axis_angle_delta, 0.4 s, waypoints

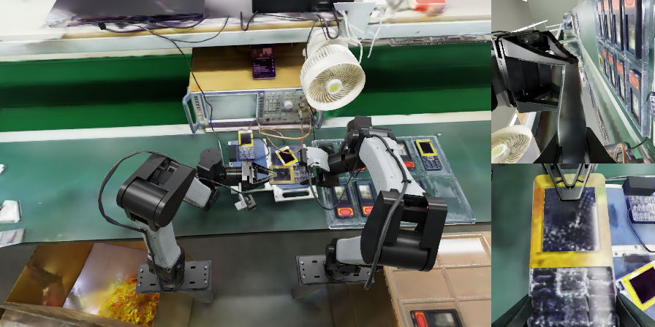R 240 -156 150, 14 69 -71, 99 -3 17, 54. L 241 -64 146, -1 -100 -4, 18 4 -98, 14. Camera -129 16 842, 51 -1 -86, -4 -100 -2

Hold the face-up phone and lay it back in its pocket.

right position: 0.0 0.0 -0.1; rotation: 0.26 0.91 0.33 0.1; gripper: 1.3
left position: 0.0 0.0 0.0; rotation: 0.34 0.89 0.31 0.1; gripper: 1.2
